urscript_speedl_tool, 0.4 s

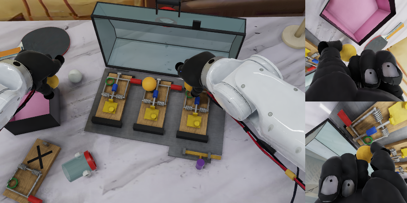R 88 620 388, 0 100 0, 7 0 -100, 36, tips -61 -106 192, -48 -153 203, -50 -116 104, -25 -109 113, -14 -107 107. L -282 580 378, 6 99 11, -9 -10 99, 35, tips -25 113 211, -11 149 210, -23 116 122, -2 109 119, 11 106 111. Camera 698, -3 88 48, 100 4 0

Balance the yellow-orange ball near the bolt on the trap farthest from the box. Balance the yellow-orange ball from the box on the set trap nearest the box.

speedl(in_tool([0.000, 0.000, 0.000, 0.00, 0.00, 0.00]), a=5) # right
rq_move(180) # right
set_thumb([0.000, 0.000, 0.000]) # right
set_index([0.000, 0.000, 0.000]) # right
set_middle([0.000, 0.000, 0.000]) # right
set_ring([0.000, 0.000, 0.000]) # right
set_little([0.000, 0.000, 0.000]) # right
speedl(in_tool([-0.077, 0.026, 0.029, -0.09, 0.04, 0.72]), a=5) # left
rq_move(183) # left
set_thumb([0.000, 0.000, 0.000]) # left
set_index([0.000, 0.000, 0.000]) # left
set_middle([0.000, 0.000, 0.000]) # left
set_ring([0.000, 0.000, 0.000]) # left
set_little([0.000, 0.000, 0.000]) # left
